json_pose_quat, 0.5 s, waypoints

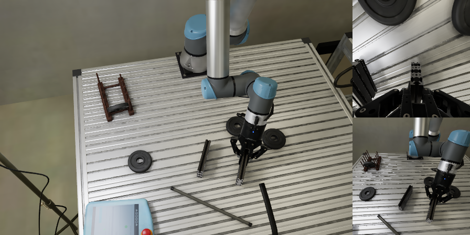R 555 34 47, 43 -25 -87, 49 87 -1, 22. Camera 997 -316 1126, -53 12 -84, 22 98 0
{"arm": {"position": [0.555, 0.034, 0.047], "rotation": [0.250, 0.244, 0.935, -0.068], "gripper": 0.022}}

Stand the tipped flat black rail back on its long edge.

{"arm": {"position": [0.555, 0.035, 0.035], "rotation": [0.251, 0.245, 0.934, -0.069], "gripper": 0.010}}
